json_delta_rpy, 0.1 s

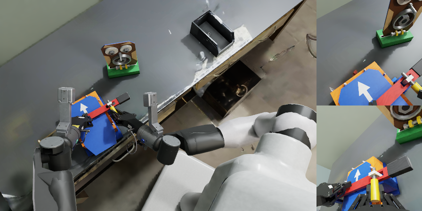R 461 -132 93, 93 -13 -35, -35 -62 -70, 16. L 550 -67 93, 28 -56 -78, -90 -44 -1, 0. Camera 193 22 965, 16 -28 -95, -87 -49 0

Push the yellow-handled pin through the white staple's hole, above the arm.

{"right": {"position": {"x": -0.2, "y": -0.4, "z": -0.1}, "grip": 0.00}, "left": {"position": {"x": 0.4, "y": -0.2, "z": 1.8}}}
